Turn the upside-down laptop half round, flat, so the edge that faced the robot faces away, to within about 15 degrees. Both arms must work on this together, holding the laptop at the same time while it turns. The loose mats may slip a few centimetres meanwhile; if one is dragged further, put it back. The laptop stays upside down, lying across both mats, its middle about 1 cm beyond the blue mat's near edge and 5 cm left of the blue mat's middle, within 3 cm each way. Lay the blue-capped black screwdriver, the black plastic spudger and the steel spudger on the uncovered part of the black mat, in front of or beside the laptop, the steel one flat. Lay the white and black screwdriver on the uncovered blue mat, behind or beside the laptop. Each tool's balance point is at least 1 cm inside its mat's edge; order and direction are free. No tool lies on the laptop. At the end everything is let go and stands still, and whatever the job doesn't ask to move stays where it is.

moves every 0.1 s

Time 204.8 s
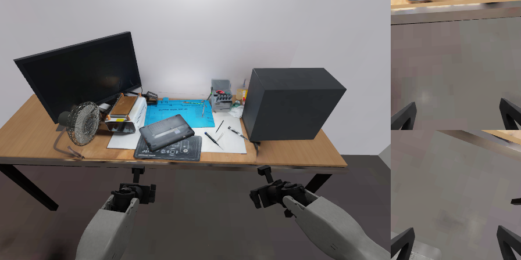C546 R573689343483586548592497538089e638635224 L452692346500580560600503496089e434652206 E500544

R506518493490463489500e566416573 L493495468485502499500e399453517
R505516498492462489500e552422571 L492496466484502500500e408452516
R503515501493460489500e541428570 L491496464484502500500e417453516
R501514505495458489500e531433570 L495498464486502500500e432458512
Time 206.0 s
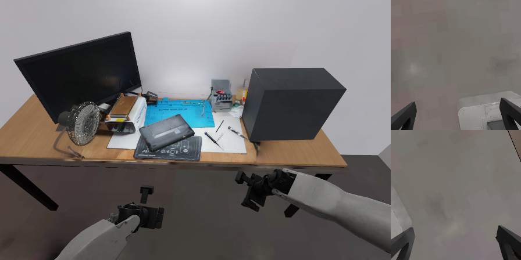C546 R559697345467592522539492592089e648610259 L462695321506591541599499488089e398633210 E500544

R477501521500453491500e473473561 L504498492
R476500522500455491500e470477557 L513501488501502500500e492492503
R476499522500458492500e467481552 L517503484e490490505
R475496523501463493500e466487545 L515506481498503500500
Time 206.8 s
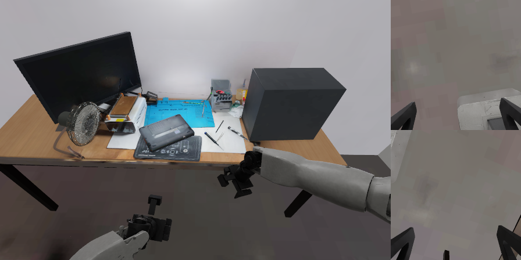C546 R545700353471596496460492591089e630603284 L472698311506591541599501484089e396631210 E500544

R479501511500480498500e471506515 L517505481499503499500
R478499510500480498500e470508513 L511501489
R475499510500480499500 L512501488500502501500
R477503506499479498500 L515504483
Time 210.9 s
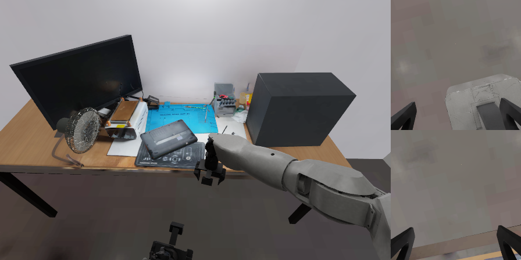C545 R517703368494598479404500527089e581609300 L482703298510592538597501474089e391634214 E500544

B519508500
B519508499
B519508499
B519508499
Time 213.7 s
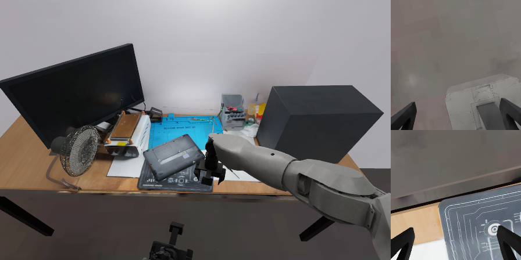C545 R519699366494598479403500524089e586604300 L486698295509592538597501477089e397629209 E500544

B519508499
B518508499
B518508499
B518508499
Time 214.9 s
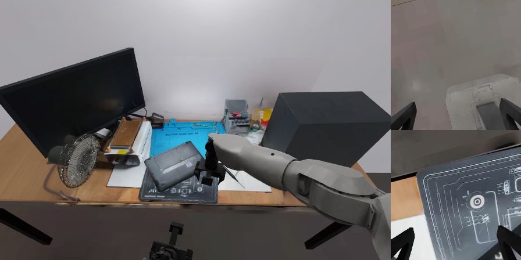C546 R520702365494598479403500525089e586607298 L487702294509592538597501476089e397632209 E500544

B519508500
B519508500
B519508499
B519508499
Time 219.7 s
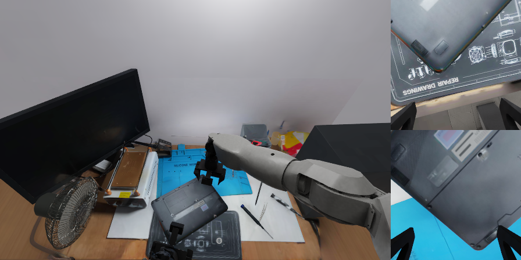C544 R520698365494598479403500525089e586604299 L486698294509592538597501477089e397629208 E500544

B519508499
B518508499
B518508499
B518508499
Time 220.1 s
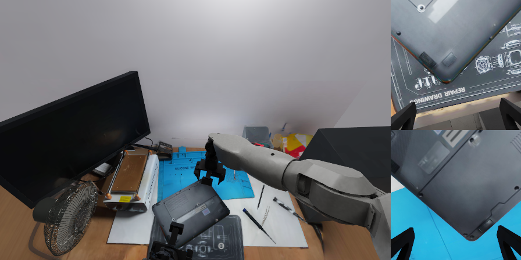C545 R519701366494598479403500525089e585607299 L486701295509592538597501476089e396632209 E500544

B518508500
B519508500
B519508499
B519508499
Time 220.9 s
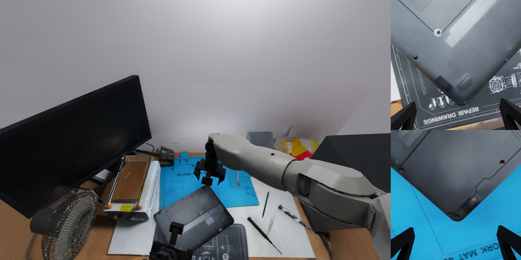C545 R518701365494598479403500525089e584607299 L485701295509592538597501477089e395632208 E500544

B518508499
B518508499
B514506500
B509505500
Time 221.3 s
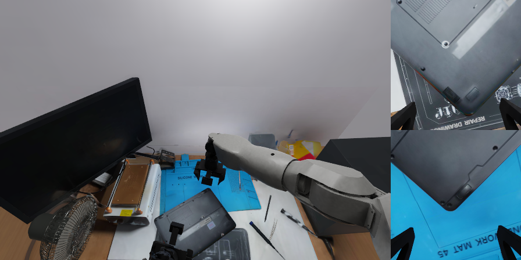C545 R522699361494598479403500525089e588605294 L488699291509592538597501476089e398630205 E500544

B505503500
hold
hold
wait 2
R500501498 L501501497
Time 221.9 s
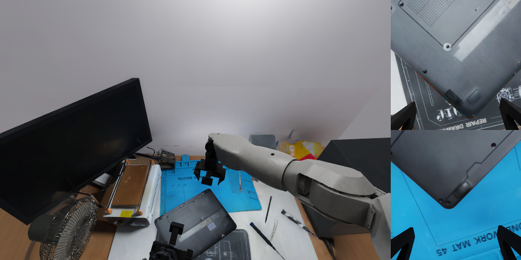C545 R519700368494598479403500525089e584606301 L485700297509592539597501476089e395631211 E500544

R501502496 L501502495
R501503495 L501503494
R503504495 L503504492
R503504494500499500500 L503504492
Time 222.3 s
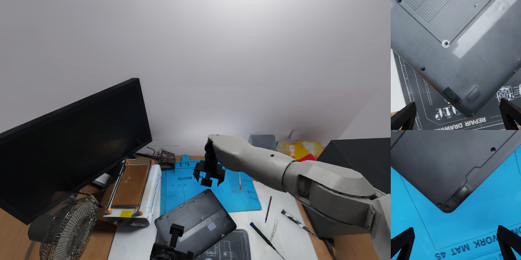C545 R518701366494597478403500524089e584606300 L485701296509592539597501476089e395631210 E500544

R505504495 L503503493
R505504495 L503503493e507503491
R504504495 L503504493e508504490
R503504495 L504505491498499500500
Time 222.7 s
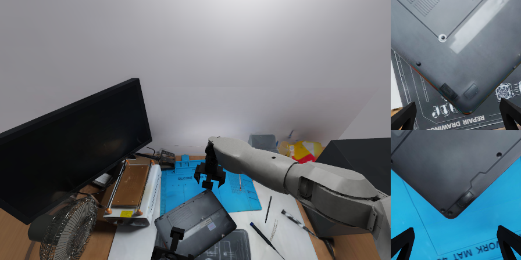C545 R519703364494597478403500524089e586607300 L486703293509592539597501476089e397632208 E500544

R504505495 L504504492
R504505494 L504503493
R504504495 L503503494
R504505495 L502505494
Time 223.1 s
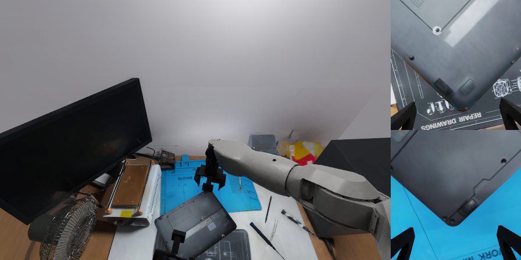C545 R519705362494597478403500524089e587608299 L487704292508592538597501477089e398632206 E500544

R504506496500500500500 L503506494e507502490
R504505497 L502504495e508503489
R503506498 L503505494
R502507499 L502506497
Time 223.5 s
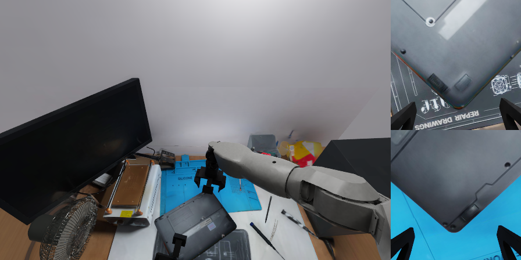C545 R519707362494597478403499523089e587609298 L487707290508592538597501477089e400634203 E500544

R501506499e496506496 L500506500
R501507499 L501506500
R498509496 L502506500e507503494
R499507498 L502505499e508503492
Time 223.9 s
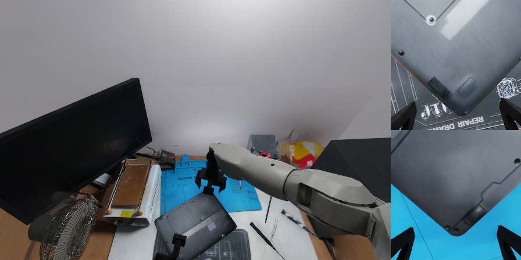C545 R520709362494597479403499524089e585611297 L487709291508592539597501477089e401634203 E500544

R499506498 L502506497
R500506499 L502507496
R500506499 L500506499
R500507499 L501505500
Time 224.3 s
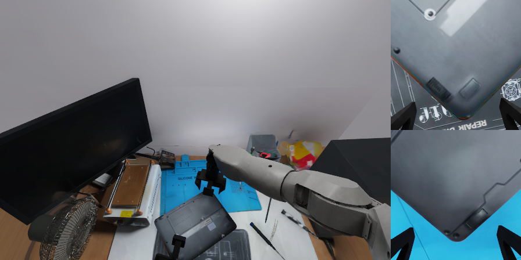C545 R520712362494598479403499524089e584611297 L487712290508592538597501477089e402635202 E500544

R500506499 L502505499
R500506498 L502505499e507502494
R499506498 L502505499e508503493
R499507498 L503505498
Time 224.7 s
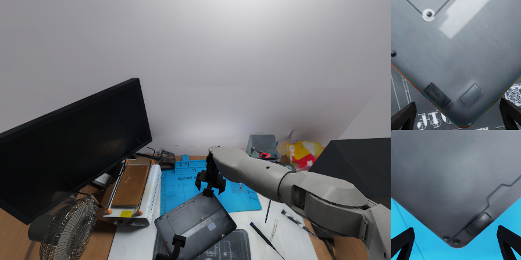C545 R520714362494598479403499524089e582612296 L487714291508592539597501477089e404636201 E500544

R499506499 L502506497
R499506499 L501506498
R500506499 L501506498
R500500500 L500500500
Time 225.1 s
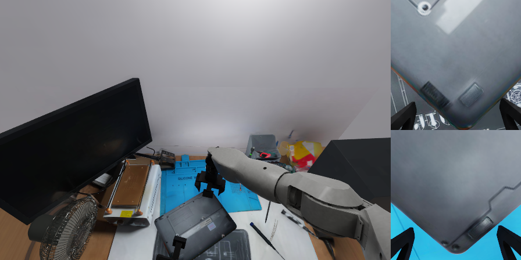C545 R520715362495597478403500522089e580613296 L487715291508592539597502477089e404636200 E500544

R500500500500500500500 L500500500500500500500
hold
hold
hold
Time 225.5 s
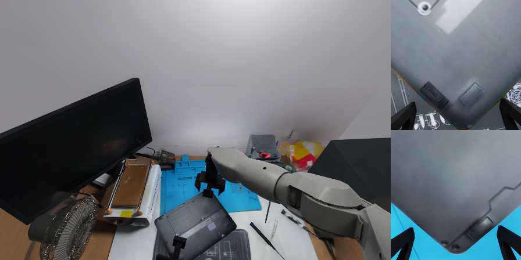C545 R520716362495597477402500522089e580613296 L487715291508592539597502477089e404636200 E500544

hold
R500500499 L501501498
R500500498501501501500 L503500496499499499500
R500500498501501501494 L503500498499499499494
R500500498501501501494 L503499500500500499494
R497500495500501501488 L503499502500500499488
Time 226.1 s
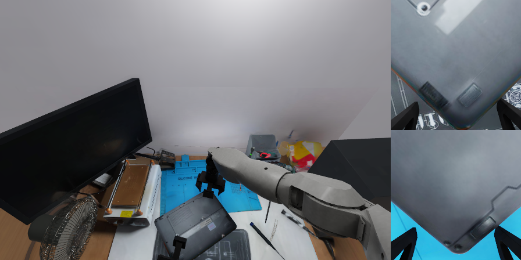C545 R520716362495598479403500523081e581613296 L487715291507592539597502477081e405636200 E500544

R495501493500501501490 L503498505500500499490e507502497
R491502489499500502490 L504496507501499498490e508503496
R486502486498499504495 L506493510502499498495
R481503482496498505500 L506491513503499497495
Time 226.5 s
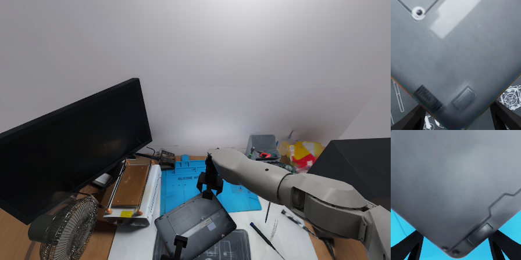C545 R519715360495598479403500523069e582613296 L488715291509592539597500477069e406637199 E500544

R479504480496498506500 L504489516504499498500
R477505478496498506494 L504487520505498497494
R472506474495498507494 L505485523506498497494
R469506472494498508494 L505483525507498497494e508503502
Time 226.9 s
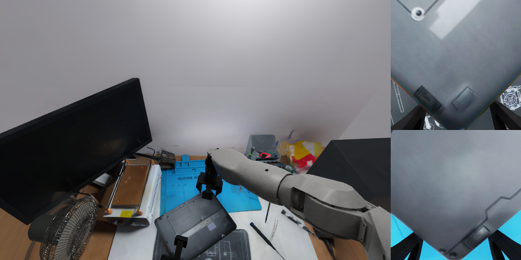C545 R519715360494598479403499523069e582613295 L488715291509592539597500477069e407637199 E500544

R467506470494498508504 L506482527507498496504e509504502
R466505471494497508500 L507480529508497496500
R464504471494497509500 L507478531508497496500
R463500472495498509500 L508474532509497495500
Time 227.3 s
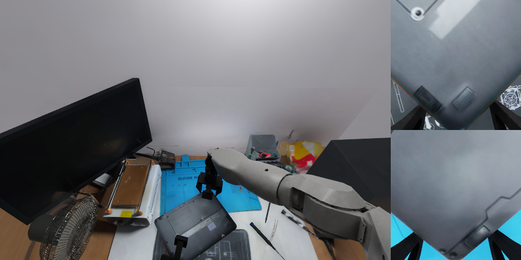C545 R519715360494597478403499523069e582614295 L488715291509592538597500477068e408638198 E500544

R462496473495498509500 L508470533510497495500
R462491474495497509500 L508466533510497495500
R462486474494497510500 L508461533510497495500
R463483475494497510500 L508458533510497495500e507503501
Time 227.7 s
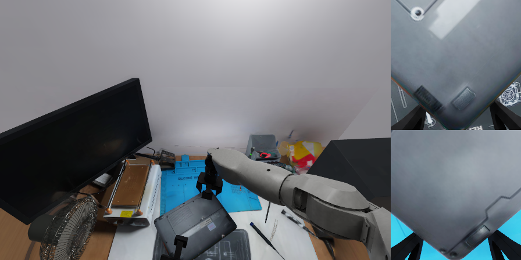C545 R519714359494598479403499523068e583613295 L488713291508592538597501477068e407638197 E500544

R463482476494497510500 L508458534510497495500e508503501
R463485476495496509500 L509462533510496495500
R464488475494496509500 L510465531510496494500
R464492474494497509500 L509468532510497494500
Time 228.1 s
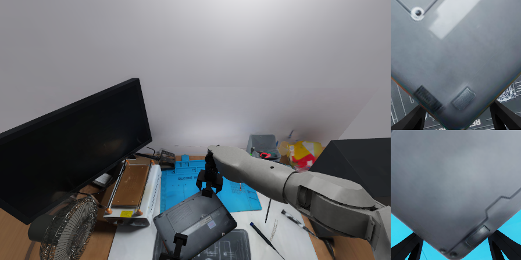C545 R518710360494598479403499523068e586612296 L488709291508592538597501477068e408638196 E500544

R464494474494497509500 L509471532510497495500
R463495474494497510500 L508472532509497495500
R463495474494497510500 L508472532509497495500
R463495474495497510500 L508472532510497495500
R463495475495497510500 L508472532510497495500
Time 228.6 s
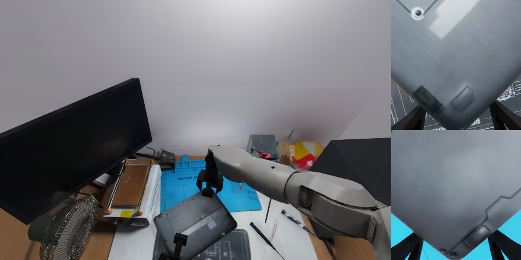C545 R519710360494598479403499523068e586612296 L488709291508592538597501477068e408638195 E500544

R463496475494496509500 L508472532510497495500
R463496475494496509500 L509472532510497495500
R462496475494496509500 L508472532510497495500
R465494474494498509500 L508471533510498495500
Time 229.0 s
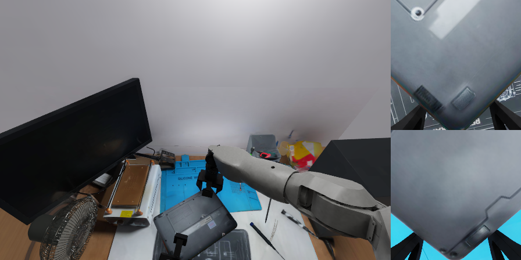C545 R519710360494598479403499524068e587612296 L488709291508592538597501477068e408637196 E500544

R467492474495499509500 L508471534509499494500
R472492473494502510500 L507471536509503494500
R475493472493505510500 L507471538510505495500
R479494470492508511500 L508471539510508494500
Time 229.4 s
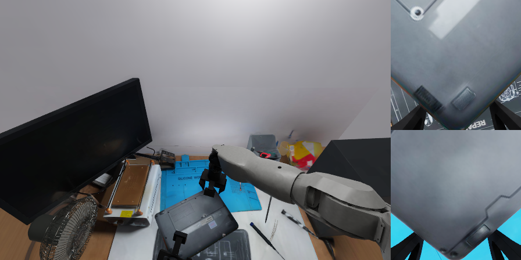C545 R523708359493597479405499531068e592612295 L487709293512592537595500469068e404636200 E500544

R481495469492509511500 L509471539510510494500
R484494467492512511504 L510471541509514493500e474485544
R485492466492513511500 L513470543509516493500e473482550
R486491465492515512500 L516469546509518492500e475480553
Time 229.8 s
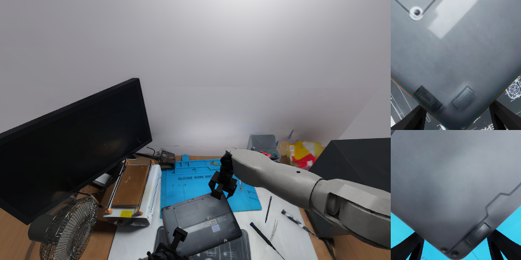C545 R533709355488597478413500550067e603613290 L485709297519592533587500451067e395630211 E500544

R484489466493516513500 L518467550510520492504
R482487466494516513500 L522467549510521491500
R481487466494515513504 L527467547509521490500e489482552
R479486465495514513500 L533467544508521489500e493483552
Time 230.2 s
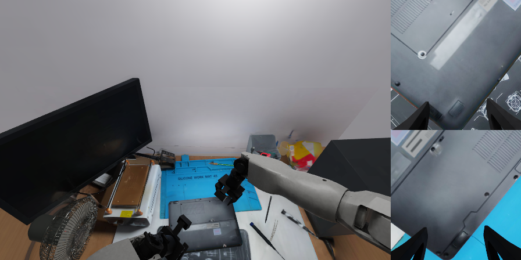C545 R530704346468592478429492570060e616614282 L492702309537587533571496430060e388624227 E500544

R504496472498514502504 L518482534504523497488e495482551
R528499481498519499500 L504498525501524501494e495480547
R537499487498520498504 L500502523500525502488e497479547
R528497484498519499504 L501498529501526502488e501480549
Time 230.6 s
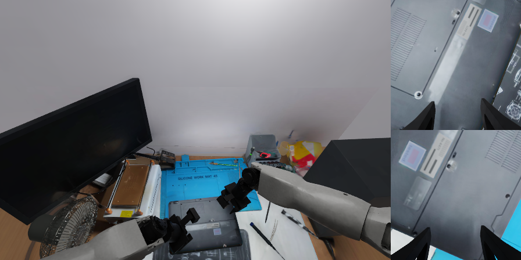C545 R538704339464592485449494586052e626615272 L497702314546586522550495414044e388620241 E500544

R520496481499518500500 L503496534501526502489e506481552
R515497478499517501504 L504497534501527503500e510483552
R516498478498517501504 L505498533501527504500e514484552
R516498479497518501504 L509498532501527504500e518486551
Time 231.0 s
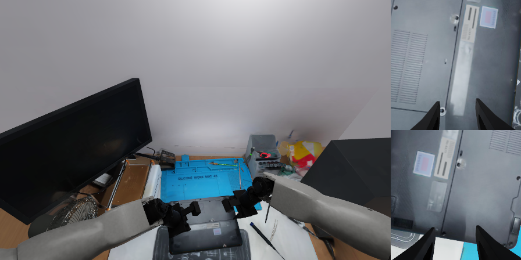C545 R542702332459591494472494596043e635615262 L497703321548587508524496403037e391615255 E500544

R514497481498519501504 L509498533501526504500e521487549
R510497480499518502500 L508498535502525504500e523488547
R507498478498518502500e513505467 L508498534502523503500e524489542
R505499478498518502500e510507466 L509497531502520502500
